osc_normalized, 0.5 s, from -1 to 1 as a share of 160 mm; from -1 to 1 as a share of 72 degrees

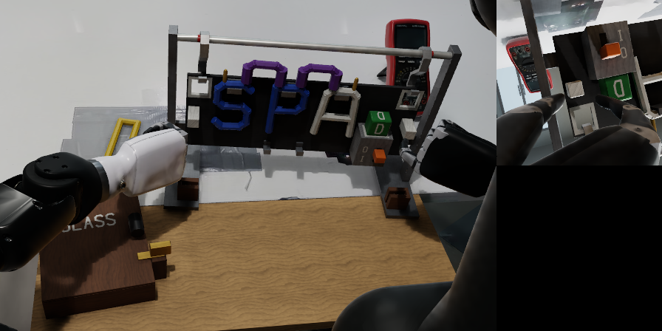R 499 -199 141, 93 14 -35, -7 98 20, 30, tips -6 87 169, -6 140 177, -16 96 119, -34 97 119, -51 98 109. L 548 182 93, 92 -3 -38, -4 -100 -4, 28, tips -14 93 170, -15 146 177, 1 103 122, 22 107 121, 38 110 118. Camera -115 202 719, 70 -17 -70, -14 -98 10

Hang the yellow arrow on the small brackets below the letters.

[0.003, -0.007, 0.005, 0.001, 0.000, -0.003, 0.27, 0.000, 0.000, 0.000, 0.000, 0.000, 0.000, 0.000, 0.000, 0.000, 0.000, 0.000, 0.000, 0.000, 0.000, 0.000, 0.326, 0.300, -0.347, -0.043, 0.278, 0.121, 0.28, 0.000, 0.000, 0.000, 0.000, 0.000, 0.000, 0.000, 0.000, 0.000, 0.000, 0.000, 0.000, 0.000, 0.000, 0.000]
